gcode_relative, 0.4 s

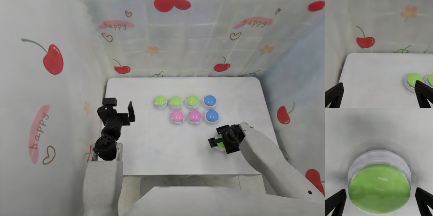R 336 -259 37, -1 0 -100, 97 26 -1, 89. L 441 244 295, 92 0 -39, 1 -100 1, 89. Base. Head 0 66. Camera 160 59 901, 40 1 -92, 0 -100 -1

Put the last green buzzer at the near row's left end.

T1 G91 G1 X0.5 Y0.7 Z-5.5 A0.0 B0.0 C0.0 S58.9
T2 G91 G1 X0.0 Y0.0 Z0.0 A0.0 B0.0 C0.0 S89.0
